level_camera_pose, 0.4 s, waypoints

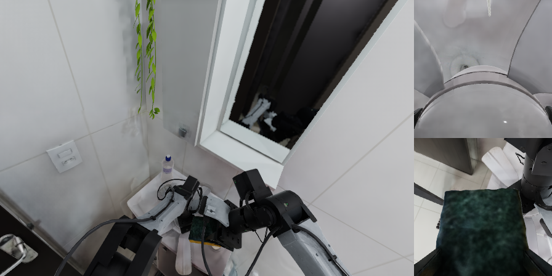R 107 489 200, -51 85 10, 18 0 98, 57. L 53 721 338, 24 95 18, 37 8 -93, 93. Camera 763, 12 61 78, 98 -19 0
R527622300449585510518500598057 L513680334524595518537508407093

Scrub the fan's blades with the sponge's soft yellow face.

R527622300449585509518500598042 L513680334524595518537508407098
